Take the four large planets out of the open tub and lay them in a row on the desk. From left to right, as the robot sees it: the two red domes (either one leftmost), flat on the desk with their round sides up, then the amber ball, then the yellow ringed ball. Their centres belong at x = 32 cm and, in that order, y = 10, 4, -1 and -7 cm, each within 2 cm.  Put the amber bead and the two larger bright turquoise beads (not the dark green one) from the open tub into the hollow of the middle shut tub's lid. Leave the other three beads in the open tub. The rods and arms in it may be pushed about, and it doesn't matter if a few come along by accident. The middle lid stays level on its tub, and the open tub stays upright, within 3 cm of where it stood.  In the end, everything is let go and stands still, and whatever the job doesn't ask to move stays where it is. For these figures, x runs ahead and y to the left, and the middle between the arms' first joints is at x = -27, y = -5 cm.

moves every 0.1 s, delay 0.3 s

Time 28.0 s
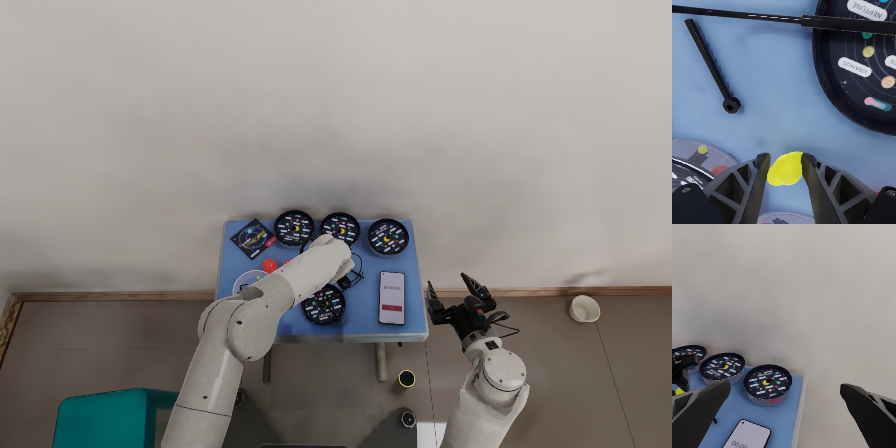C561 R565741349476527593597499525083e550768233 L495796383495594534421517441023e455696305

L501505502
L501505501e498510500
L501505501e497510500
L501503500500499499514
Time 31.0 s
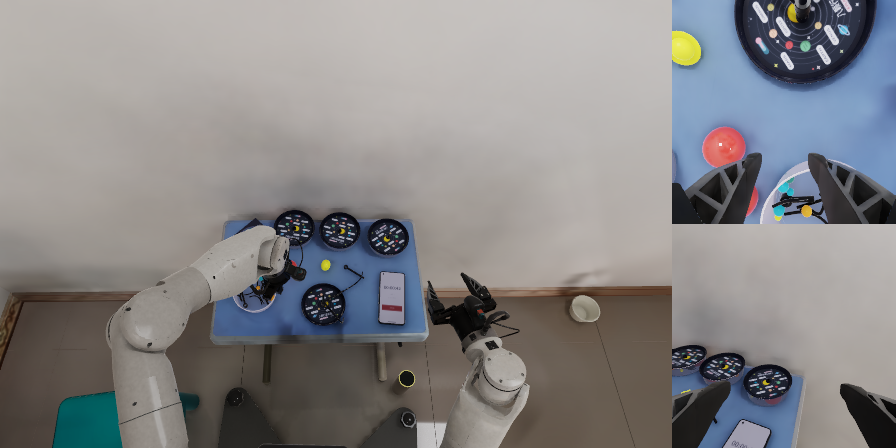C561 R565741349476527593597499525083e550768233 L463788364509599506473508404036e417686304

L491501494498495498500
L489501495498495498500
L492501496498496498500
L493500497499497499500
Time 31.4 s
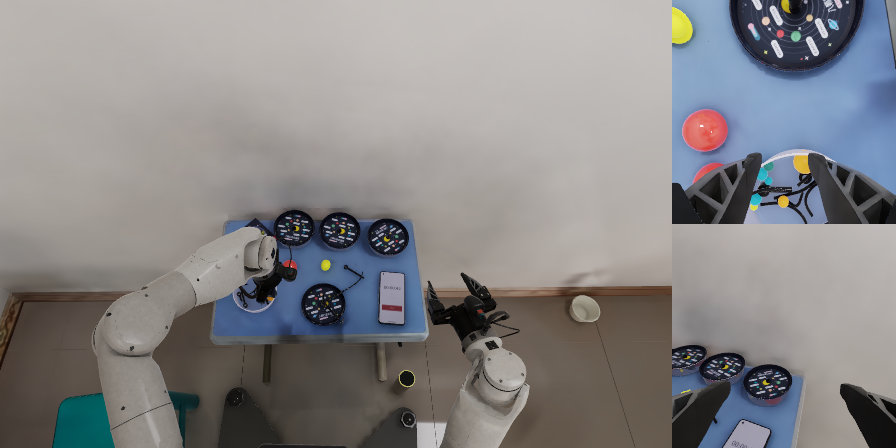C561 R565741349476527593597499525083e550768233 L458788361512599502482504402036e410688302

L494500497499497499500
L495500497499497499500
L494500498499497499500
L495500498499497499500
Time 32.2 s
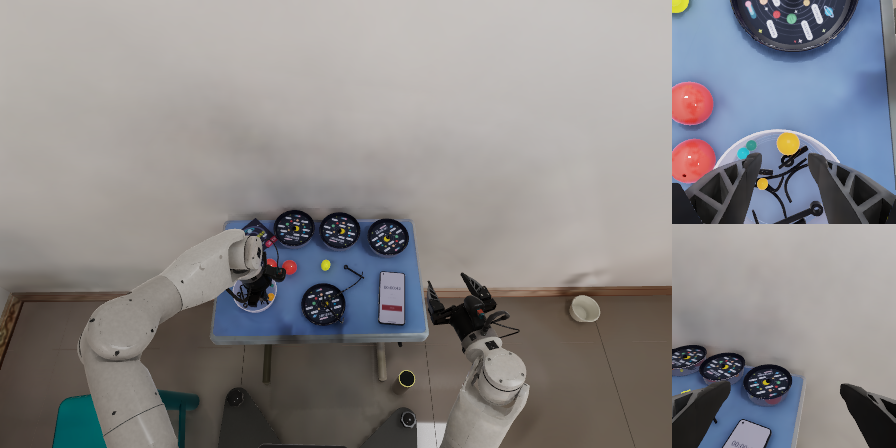C561 R565741349476527593597499525083e550768233 L454789359515599500490501400036e406688300

L501510499499498500491
L503520499499496500491
L503522499499497500494
L503517500
L502513501
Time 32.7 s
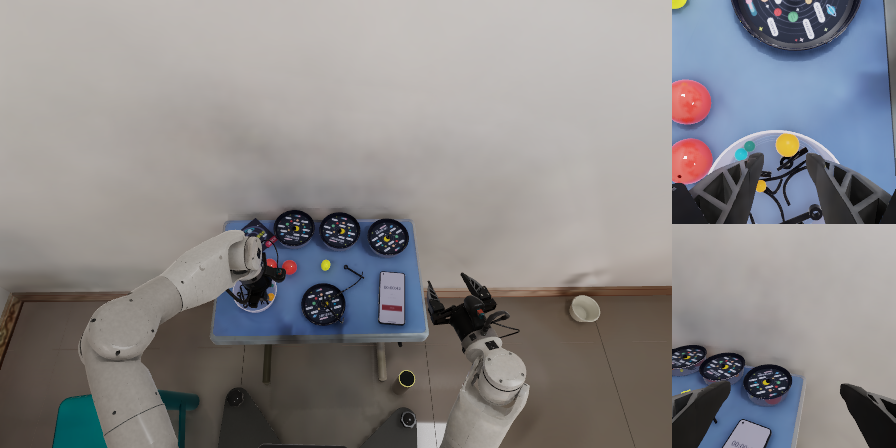C561 R565741349476527593597499525083e550768233 L454793359516599500493501400029e406690300

L502511500
L501506501501500500486
L501502501501500500486
L501500500500501500492
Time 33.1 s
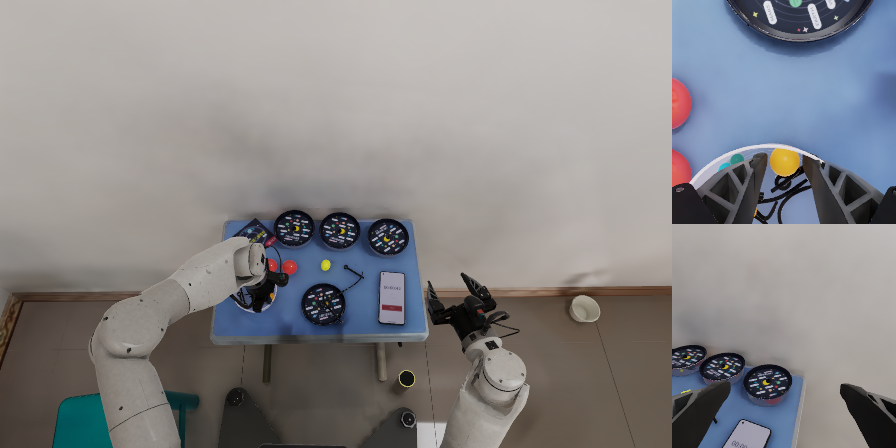C561 R565741349476527593597499525083e550768233 L455799358516599499494500400028e408694301

L500500500500500500494
L500500500500500500494
L500500500500500500494
L500489500500500500504
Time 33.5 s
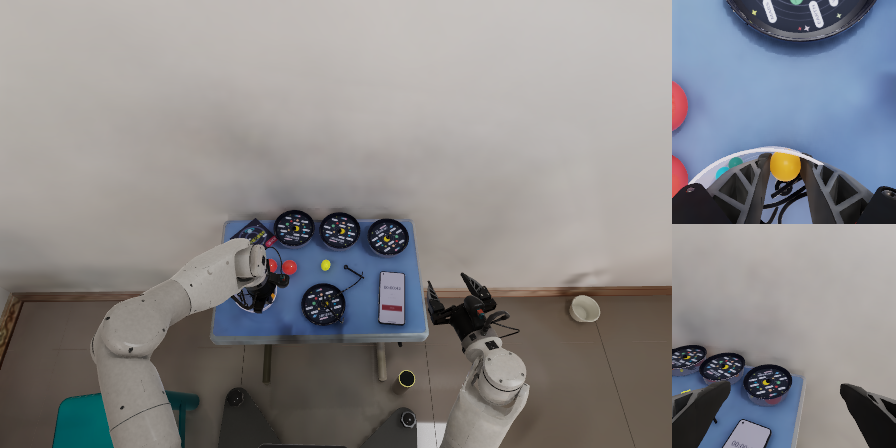C561 R565741349476527593597499525083e550768233 L455799358516599500494501400020e408694301

L500477500
L500469501
L500467500
L500480500e493495496
L500494500e496503498
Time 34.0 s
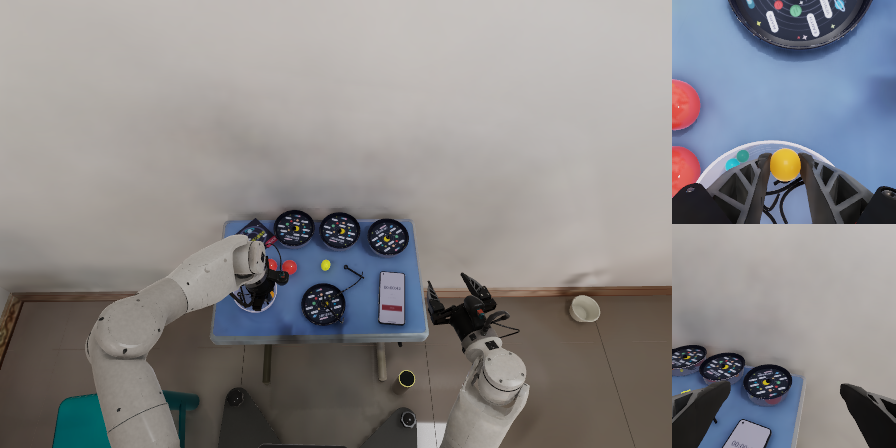C561 R565741349476527593597499525083e550768233 L455792359516599500494501400020e406691301

L500502498
hold
hold
hold
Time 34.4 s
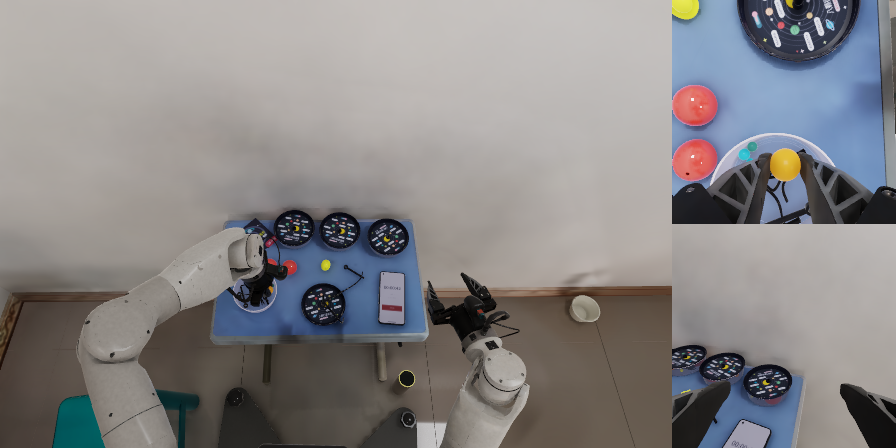C561 R565741349476527593597499525083e550768233 L455786359516599500494501400020e406689300

L510504511502496501500
L520507521503492501500
L519505517502494500500
L515505519503493500500
L520507524504491500500
L525508525504491500500
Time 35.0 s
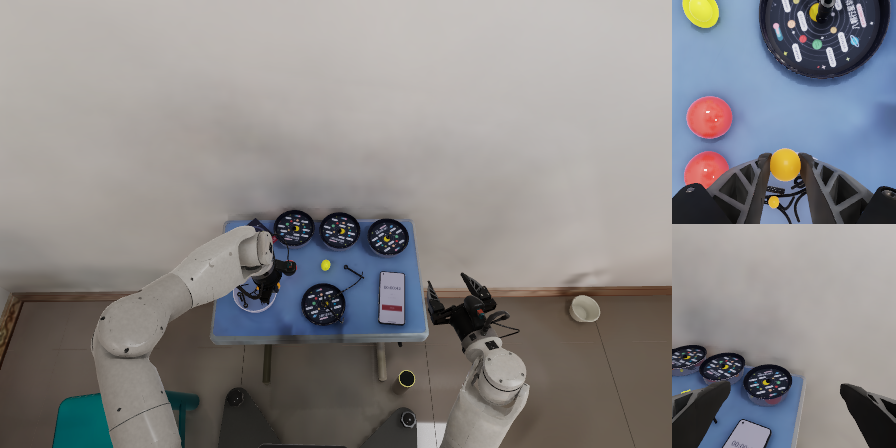C561 R565741349476527593597499525083e550768233 L461788364515599504501503400020e411692303

L514505517503494501500
L514505518503493501500
L518506521503492500500
L520506519503493500500
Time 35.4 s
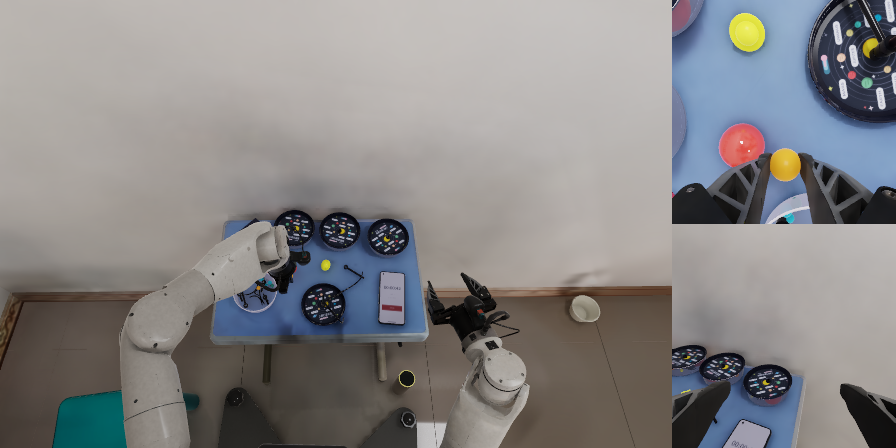C561 R565741349476527593597499525083e550768233 L469791372513599510512509401020e420697306

L512505517503493500500
L508503511502496500500
L505506507
L503508506501498500500
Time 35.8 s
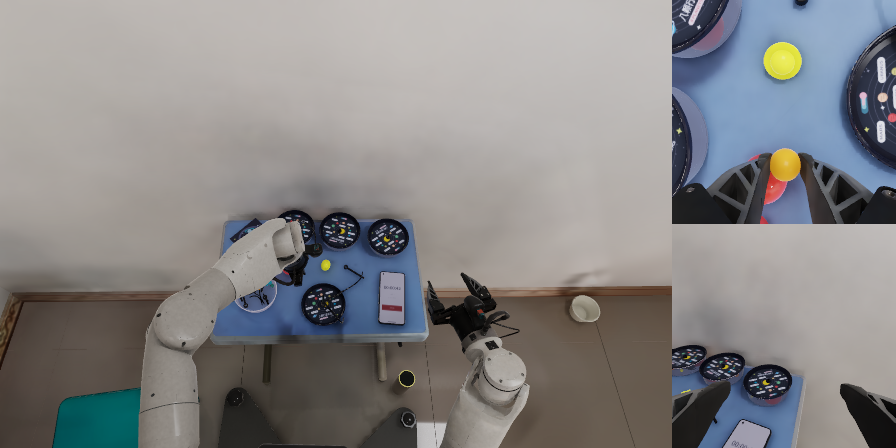C561 R565741349476527593597499525083e550768233 L476794380512598516523513403020e429701307

L503509504
L502507503
L503506503
L502506503
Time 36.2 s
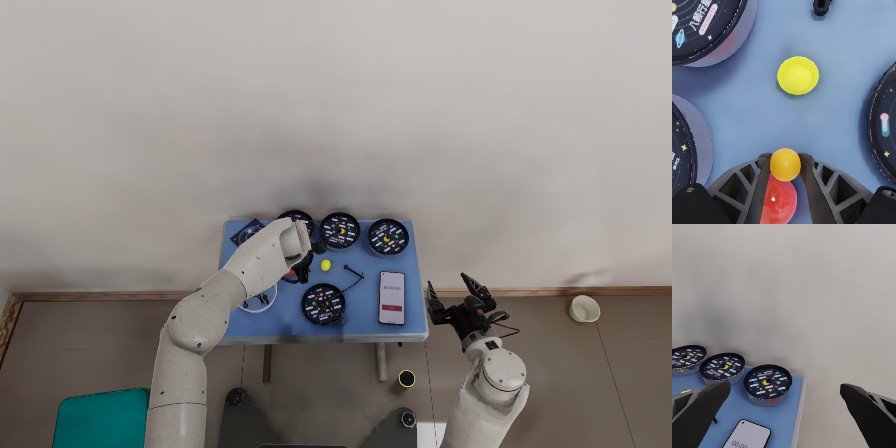C561 R565741349476527593597499525083e550768233 L478796382511598517525514404020e434704308

L501505502
L501505502
L501504502500499500500
L501502501500499500514
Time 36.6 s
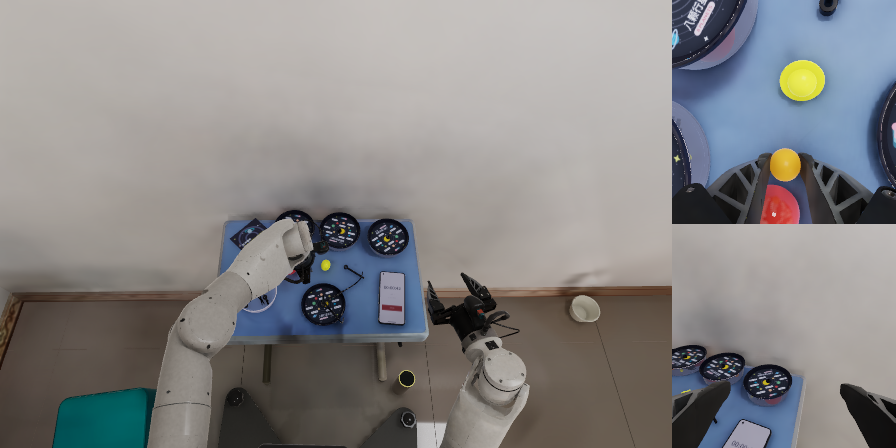C561 R565741349476527593597499525083e550768233 L479799383511598517525514404020e436707307

L500501501501500500508
hold
hold
hold
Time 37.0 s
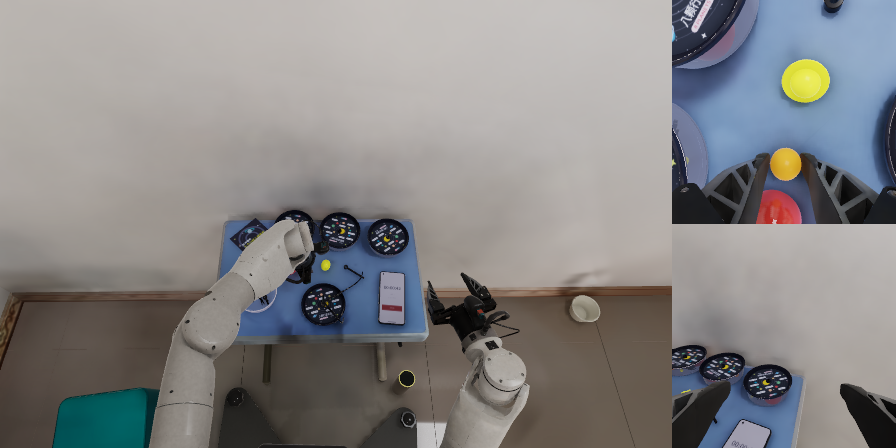C561 R565741349476527593597499525083e550768233 L479800384511598518526515404030e438708307

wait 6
L499487499
L498474498
L488468494498505502500
L480471486496511504500
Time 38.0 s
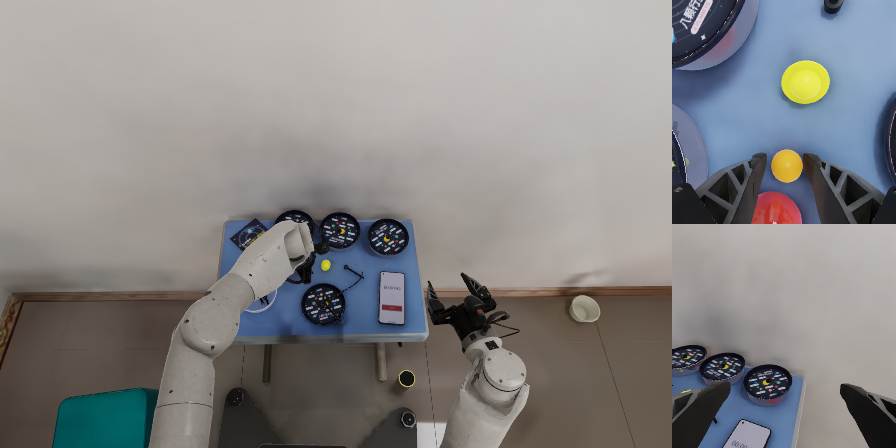C561 R565741349476527593597499525083e550768233 L479799383511598518526514404029e435705307

L471484485496512504500
L470497483496512504500
L472503484496511504500
L473501484497511504500
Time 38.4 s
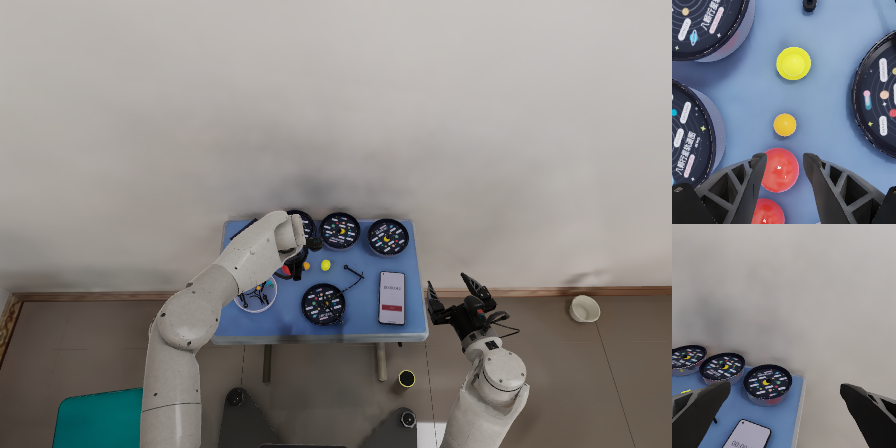C561 R565741349476527593597499525083e550768233 L471787379510599513514511402029e428697307

L471501484497511504500
L473502485496510504500e481498495
L485501491498506502500e489501497
L490501492498504501500
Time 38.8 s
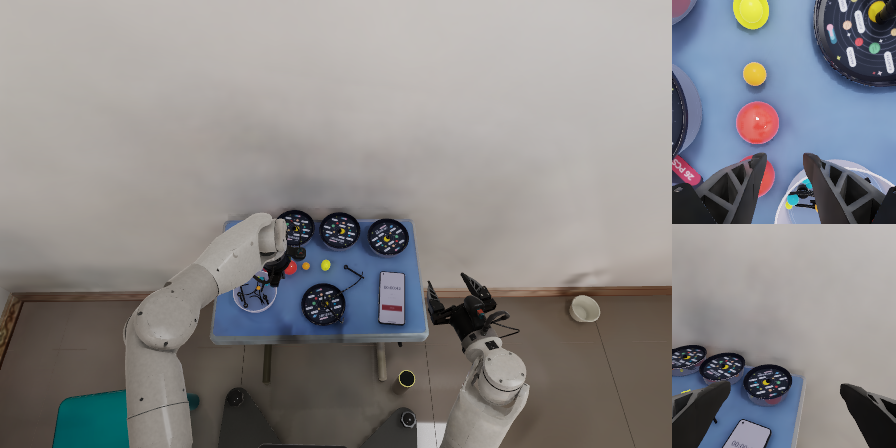C561 R565741349476527593597499525083e550768233 L459788373505600506497507400029e420692306

L487501492498505502500
L485501493498505502500
L488501494499504502500
L491500496499503501500
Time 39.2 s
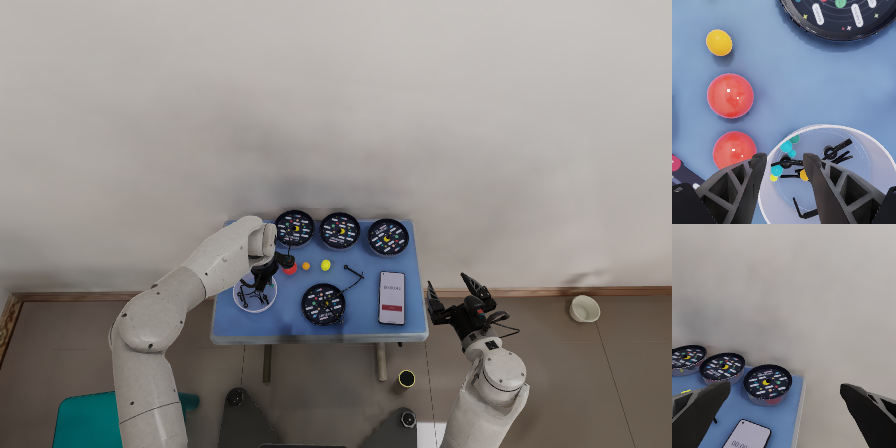C561 R565741349476527593597499525083e550768233 L453788369503600503490504401029e416691304

L493500496499503501500
L493500497
L494500497499502501500
L494500497499503501500
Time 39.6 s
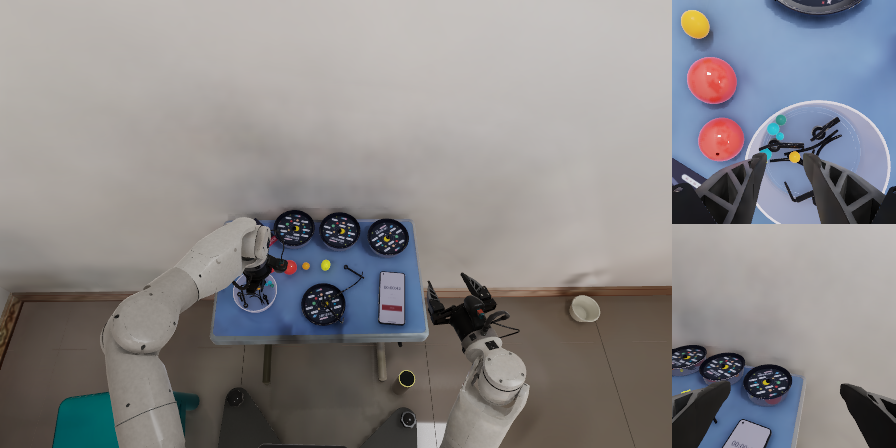C561 R565741349476527593597499525083e550768233 L449789367501600501484501401029e413690303

L494500498
L494500498
L497501499
L499500500
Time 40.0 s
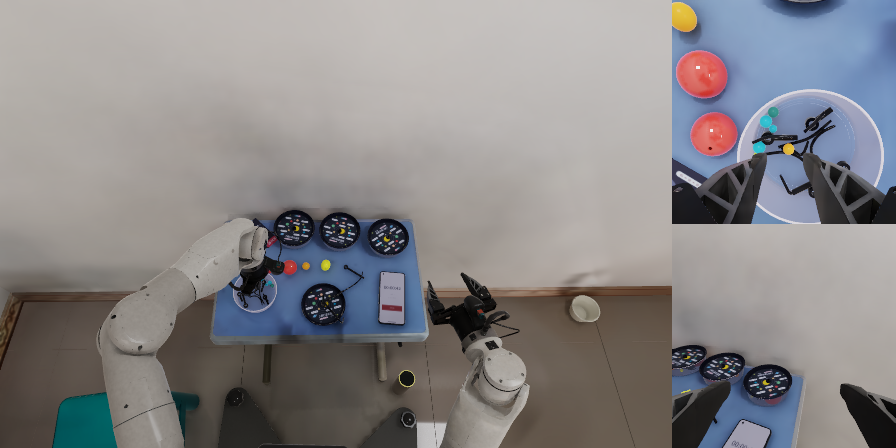C561 R565741349476527593597499525083e550768233 L447789366501600500481500402029e412690303

hold
hold
L499510500500501501487
L498520500500501501487
L499523499499501501493
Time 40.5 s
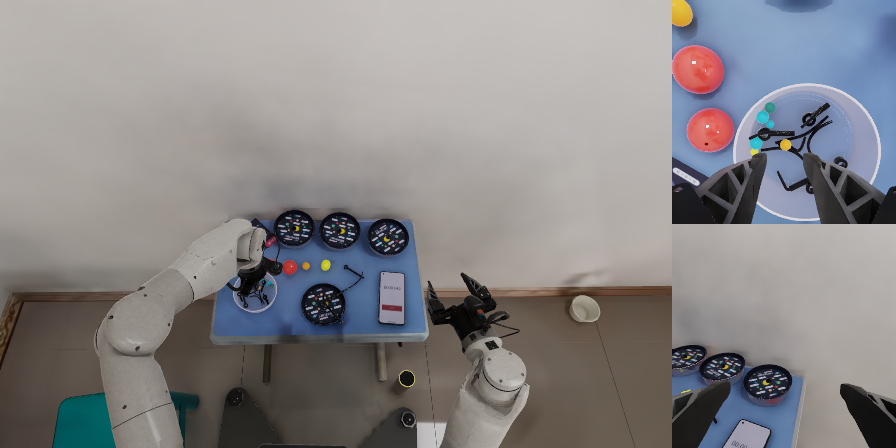C561 R565741349476527593597499525083e550768233 L446789366501600500481500402029e412690303

L499519500
L500514501
L499512500
L499506500500500500491
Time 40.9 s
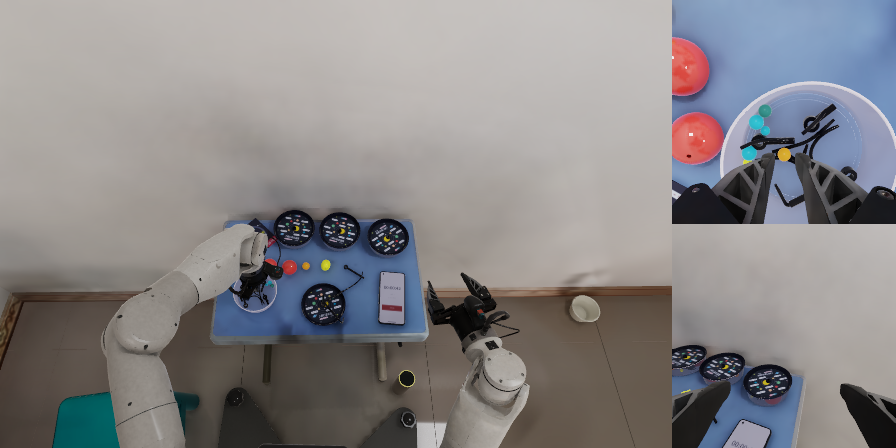C561 R565741349476527593597499525083e550768233 L446796365500600500479500402016e413694304

L499502500500500500491
hold
hold
hold
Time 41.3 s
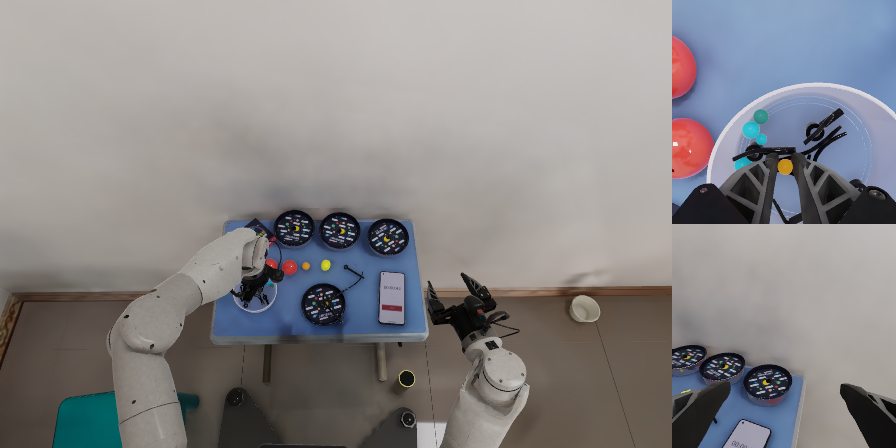C561 R565741349476527593597499525083e550768233 L446799365500600499479499402009e414696304

hold
L500489501
L500478501
L500470501
L501469499
L502481499e492494496
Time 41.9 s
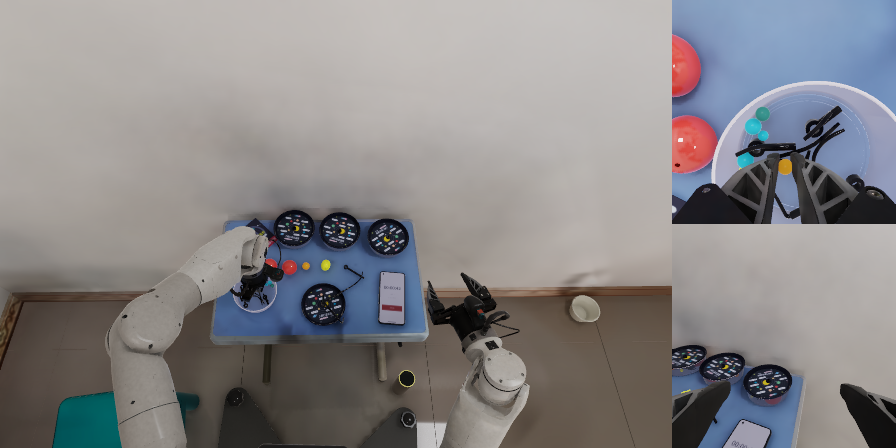C561 R565741349476527593597499525083e550768233 L445795366500600500480500402009e413694304

L502495499e495502498
L501502497
hold
hold
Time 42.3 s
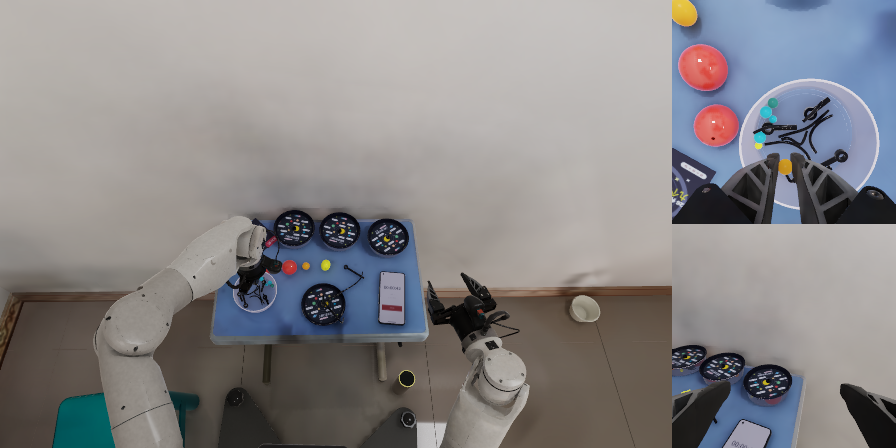C561 R565741349476527593597499525083e550768233 L446787366500600500480500402009e411690302

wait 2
L506499503501496498500
L512499507503493496500
L521499513504489494500
L527499516505486492500
L530498519506485492500
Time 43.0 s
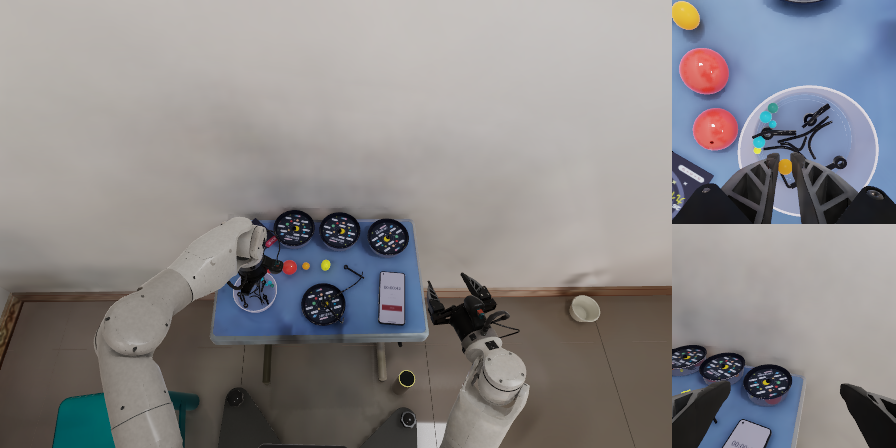C561 R565741349476527593597499525083e550768233 L448787367502600502485502401009e411691303

L530498518506485492500
L531498518506485491500
L530498518505484491500
L529498518505484492500
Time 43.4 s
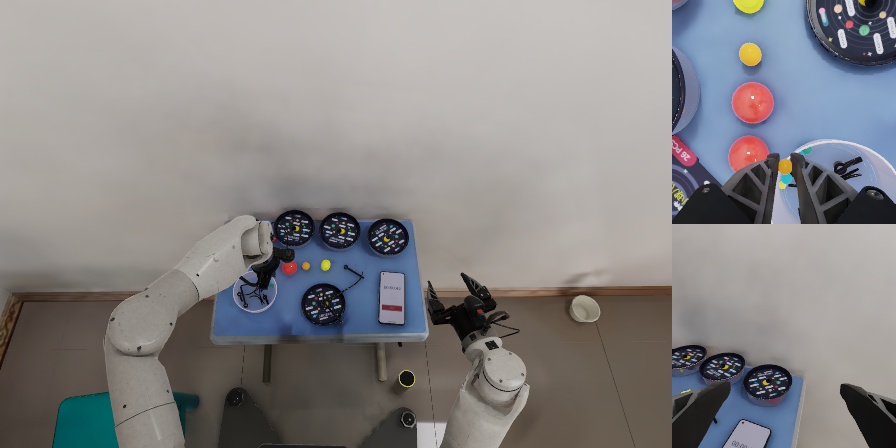C561 R565741349476527593597499525083e550768233 L460786374513598512508511401009e413695304

L530498518506485492500e507521502
L530499517506485491500e508523501
L531499517505485491500
L531498517505485491500
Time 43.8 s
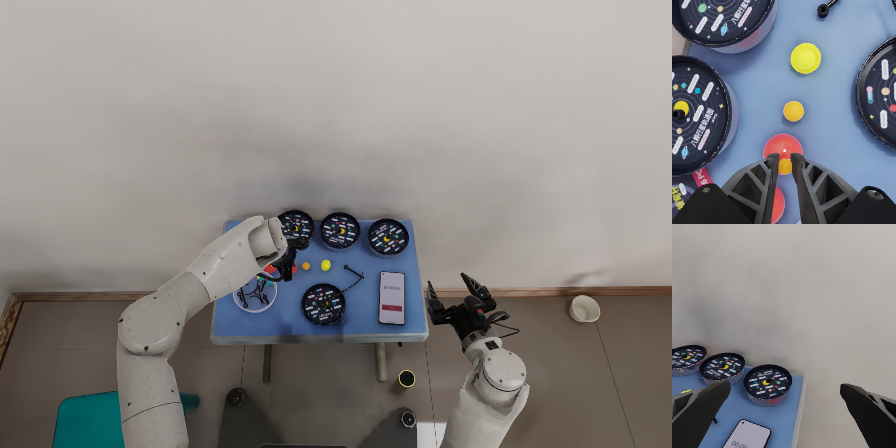C561 R565741349476527593597499525083e550768233 L471785381520595523530516406009e416700305

L530498517506484491500
L529499517505484492500
L531499516505485491500
L530499517506484491500
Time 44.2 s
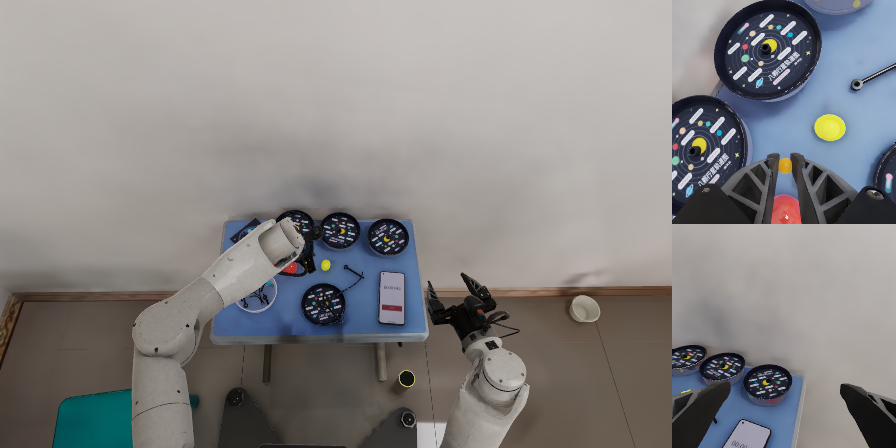C561 R565741349476527593597499525083e550768233 L485783390526589538556519419009e422710305

L528500517505484491500
L518500509502492495500e518503501
L511508507502493496500e515501501
L510511512504491496500
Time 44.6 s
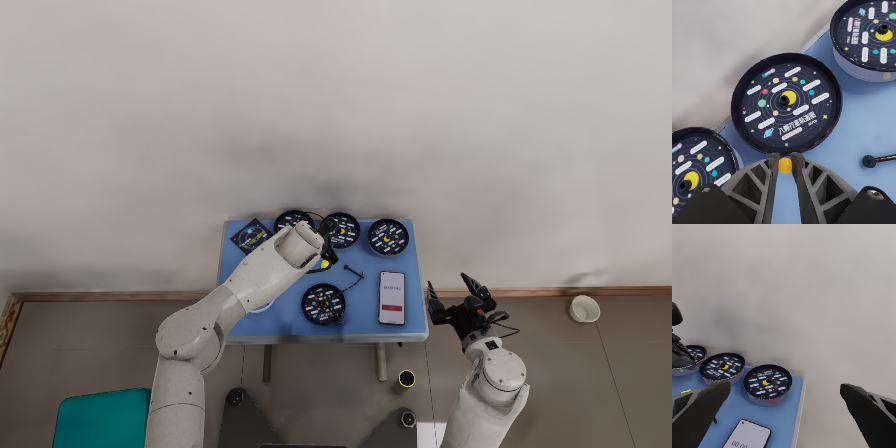C561 R565741349476527593597499525083e550768233 L498782397526582551575516436009e430718304

L516514506502493496500
L511511506502494497500
L505510505501496498500
L502511502
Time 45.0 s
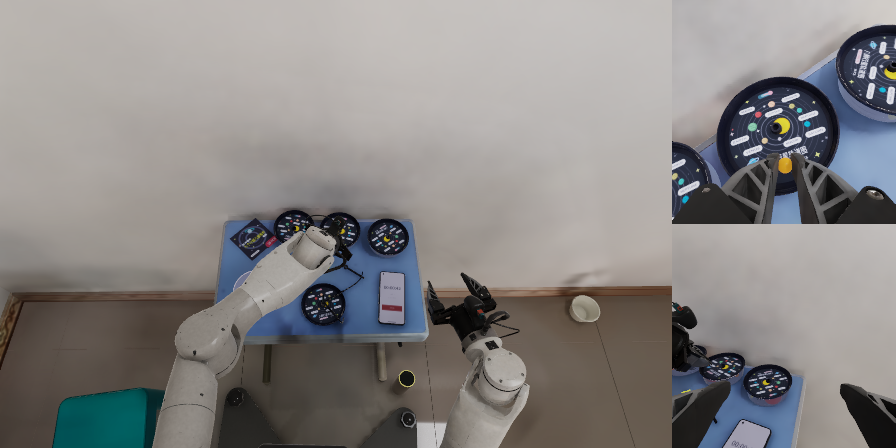C561 R565741349476527593597499525083e550768233 L503786400526578557582513444009e438721304

L500509502
L501508501500499500500
L502506500
L502506500
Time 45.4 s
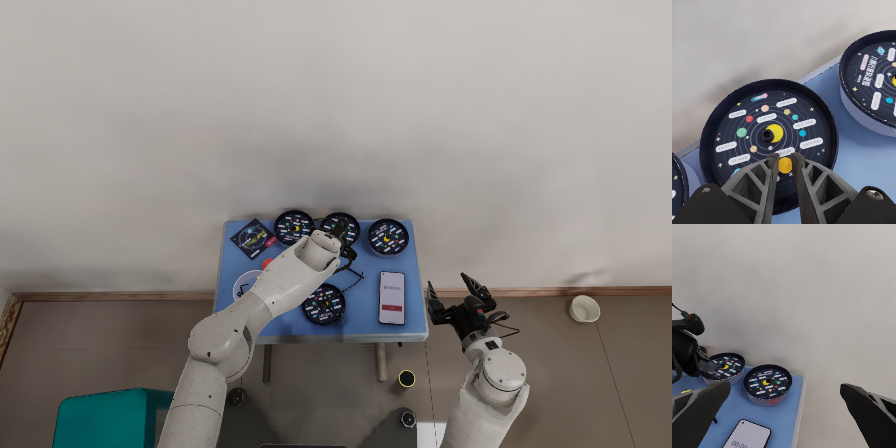C561 R565741349476527593597499525083e550768233 L505790402525577558584512447009e443723303

L501506501501499500500
L502507501
L501504500500499500508
L501501500500500500508
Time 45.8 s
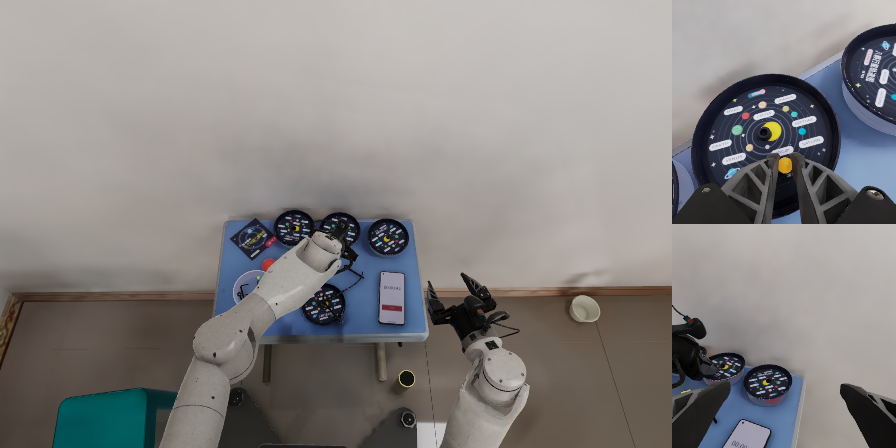C561 R565741349476527593597499525083e550768233 L505792402525577559585512448009e445723303

L500501500500500500505
hold
hold
hold
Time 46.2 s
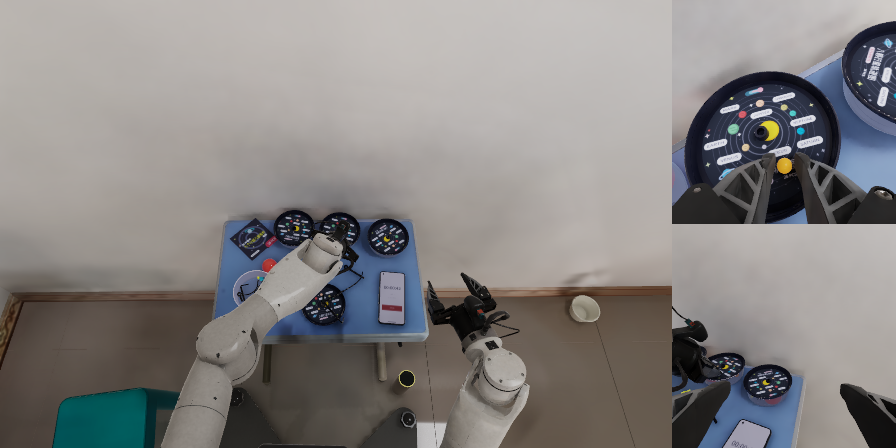C561 R565741349476527593597499525083e550768233 L506793402525577559585512449016e445724303

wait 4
L499488499
L498476498
L489473493496503501507
L480478486493505502507
L478482488495503502500
L479491486494504501500
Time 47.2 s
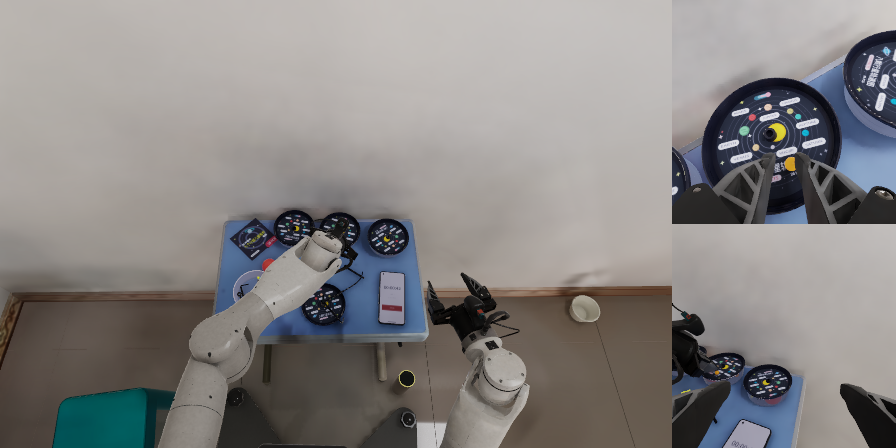C561 R565741349476527593597499525083e550768233 L503787400524579556584512447019e440722303

L476498482492505501500
L468500483492504503500
L484499489496503502500e483485501
L484499489496503501500e484482501
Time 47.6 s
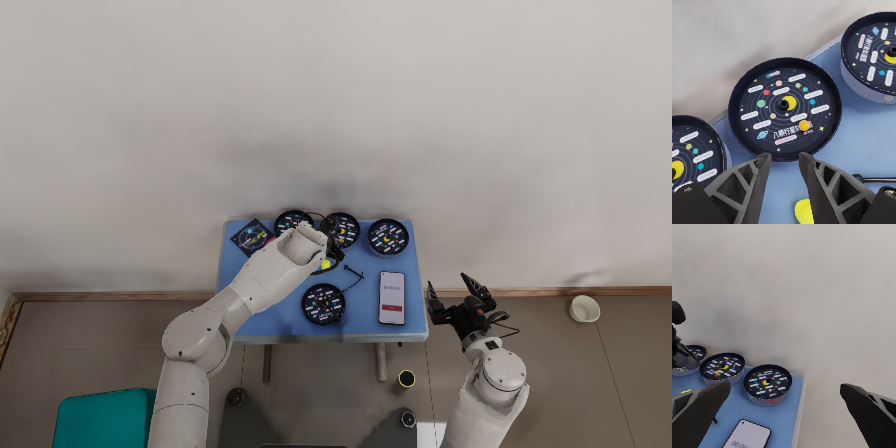C561 R565741349476527593597499525083e550768233 L492783394524585547581509442022e429719304

L474500485493504503500
L465500483492504504500
L483499489496503502500
L482500490496503501490
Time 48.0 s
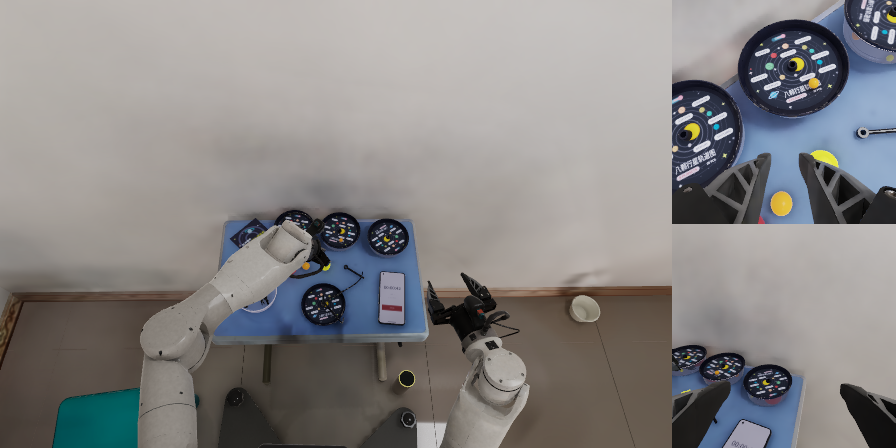C561 R565741349476527593597499525083e550768233 L482784388524590537578506437022e420714304

L476501483493504502490e485477498
L465500483492503504494e483472498
L481498491496503502500
L481499490496503502500
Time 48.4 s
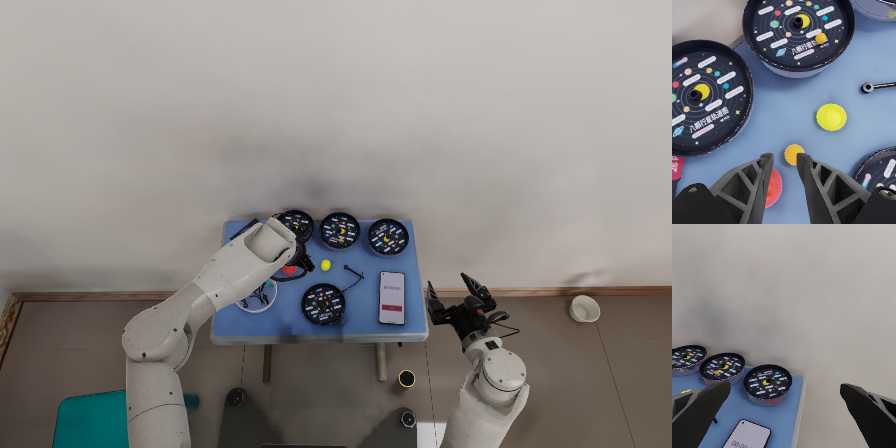C561 R565741349476527593597499525083e550768233 L475785383523593529575502433016e414710303

L476501484493504502500
L472500486493503503500e491479497
L479500489495502502500e496479499
L484502493496502502500
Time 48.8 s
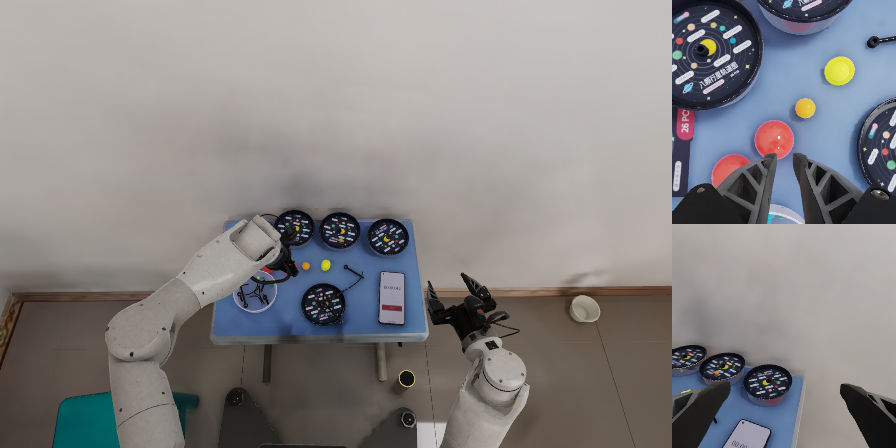C561 R565741349476527593597499525083e550768233 L463785377521596518570498429013e409702302

L488506492496502501500
L490506495497502501500
L491504496497502501500e507488502
L492503497497501501500e508486503
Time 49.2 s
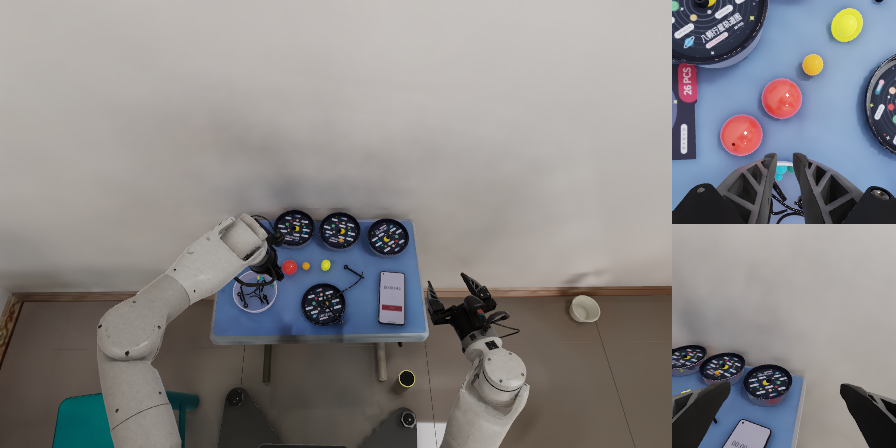C561 R565741349476527593597499525083e550768233 L456787372519598511568495427013e408696302

L494501498
L495502498499501501500
L496502498498501501500
L495502498e508492502
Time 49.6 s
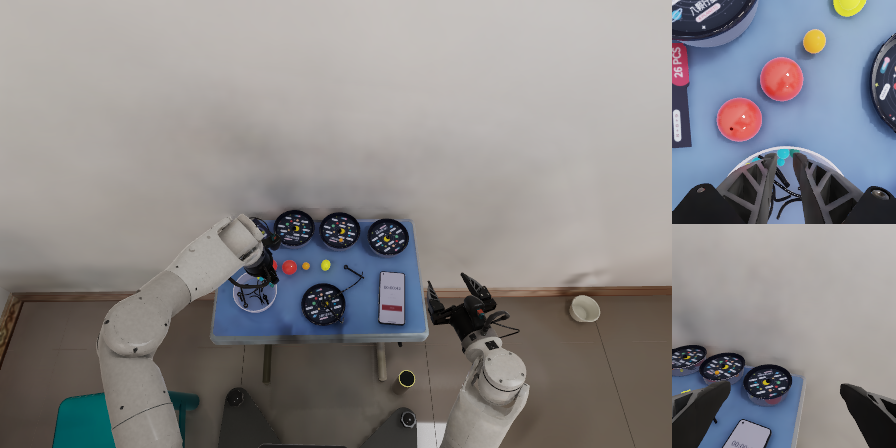C561 R565741349476527593597499525083e550768233 L453788371518598507567493426013e410693302

L496502498499501500500e508490502
L496501499
hold
hold
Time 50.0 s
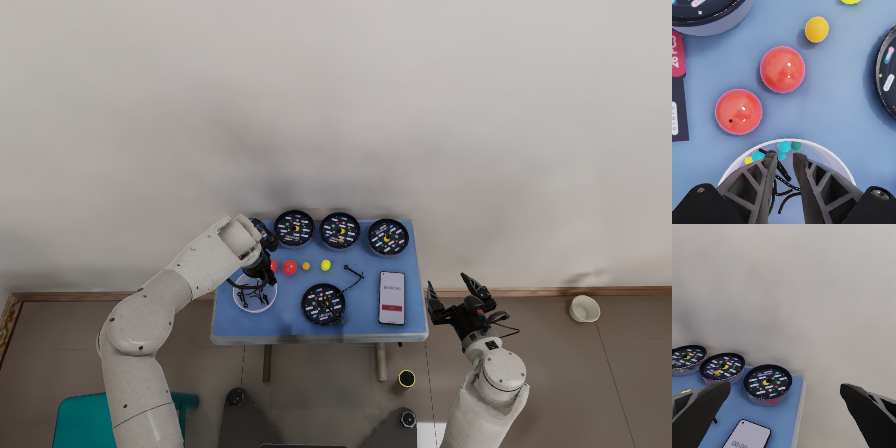C561 R565741349476527593597499525083e550768233 L451790370517598504566492425013e411692303

hold
L501501500
L501504500
L501506500
L501505500e508497503
L501504501e509496503
